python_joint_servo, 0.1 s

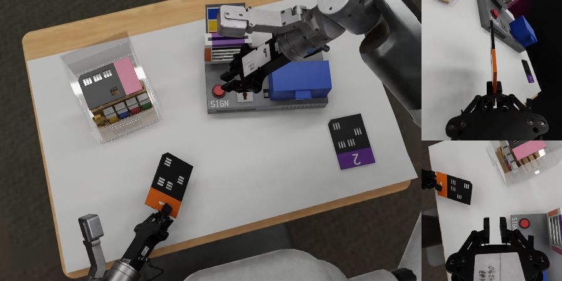R joints 57 45 -41 -100 21 62 79, 412 -86 249, 2 69 -72, 96 -22 -18, 14. L joints 41 68 31 -129 -80 -20 -7, 242 93 77, 68 -68 -28, -26 -58 77, 4. Camera 116 32 1058, 24 -7 -97, -27 -96 0
right.servo_j([0.995, 0.784, -0.721, -1.750, 0.367, 1.075, 1.371])
right.gripper.move(0.014)
left.servo_j([0.710, 1.194, 0.541, -2.259, -1.388, -0.350, -0.116])
left.gripper.move(0.004)

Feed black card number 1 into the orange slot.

right.servo_j([1.226, 0.679, -1.005, -1.592, 0.484, 1.015, 1.391])
left.servo_j([0.436, 1.258, 0.456, -2.268, -1.407, 0.020, -0.153])
left.gripper.move(0.000)
